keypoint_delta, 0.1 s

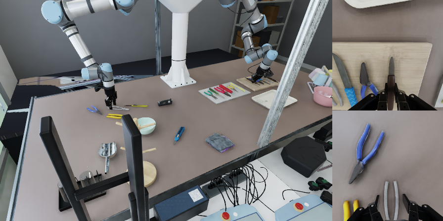R -400 772 1193, 0 100 0, 22 0 98, 62. L 810 752 1589, -13 94 31, -92 0 -38, 19. Camera 789, 0 56 83, 100 0 0

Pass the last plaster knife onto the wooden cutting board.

R502503500508500539491500461 L501503500485500494512500506
